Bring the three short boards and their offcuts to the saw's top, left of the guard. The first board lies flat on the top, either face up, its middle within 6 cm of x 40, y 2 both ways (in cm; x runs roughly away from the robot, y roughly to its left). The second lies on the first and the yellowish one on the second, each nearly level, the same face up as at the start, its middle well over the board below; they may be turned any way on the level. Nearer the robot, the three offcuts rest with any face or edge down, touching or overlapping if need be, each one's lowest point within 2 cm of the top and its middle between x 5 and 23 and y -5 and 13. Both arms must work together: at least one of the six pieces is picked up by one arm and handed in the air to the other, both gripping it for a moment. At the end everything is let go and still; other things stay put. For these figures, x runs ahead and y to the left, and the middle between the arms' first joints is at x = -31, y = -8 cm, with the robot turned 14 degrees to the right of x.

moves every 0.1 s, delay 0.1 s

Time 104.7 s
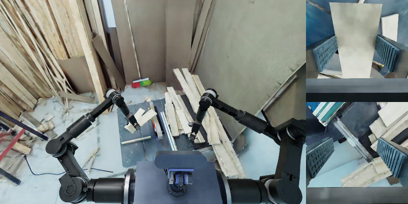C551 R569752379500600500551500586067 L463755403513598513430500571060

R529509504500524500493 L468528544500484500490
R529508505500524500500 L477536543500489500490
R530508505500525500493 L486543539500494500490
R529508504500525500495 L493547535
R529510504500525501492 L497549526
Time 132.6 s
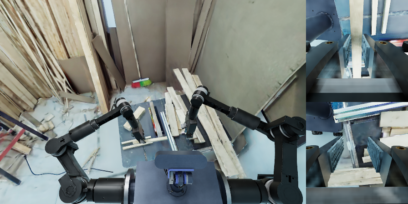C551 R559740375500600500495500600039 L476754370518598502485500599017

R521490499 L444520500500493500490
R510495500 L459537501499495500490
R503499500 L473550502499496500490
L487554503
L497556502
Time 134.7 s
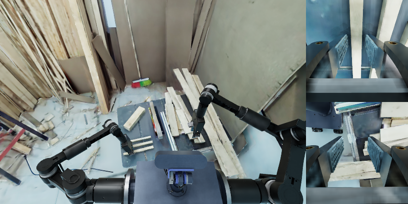C551 R565738374500600500495500600039 L458801371517598503477501597031

L500500500
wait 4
L500490500
L500481500
L500472500
L500465500
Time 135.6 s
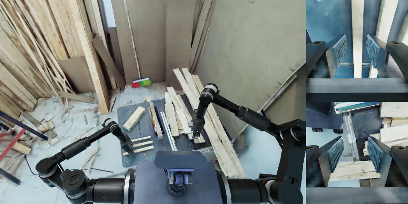C551 R565738374500600500495500600039 L458795371517598503477501597033

L500457500
L500451500
L499459501
L500468501
L500484500
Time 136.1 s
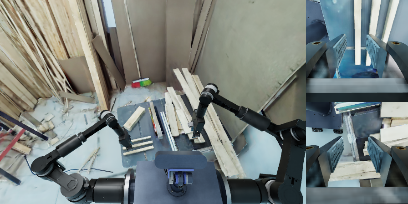C551 R565738374500600500495500600039 L458773371517598503477501597033

L500496500
hold
hold
hold
hold
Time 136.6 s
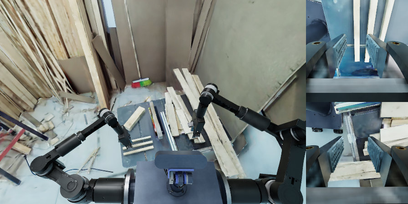C551 R565738374500600500495500600039 L458772371517598504477500597033

hold
hold
hold
hold
hold
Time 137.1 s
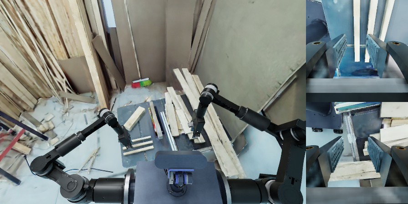C551 R565738374500600500495500600039 L458772371517598504477500597033

hold
hold
hold
hold
hold
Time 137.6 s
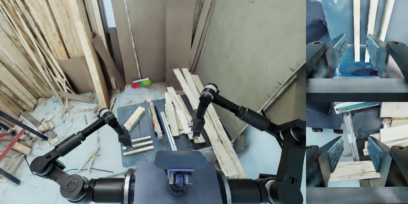C551 R565738374500600500495500600039 L458772371517598504477500597033

done
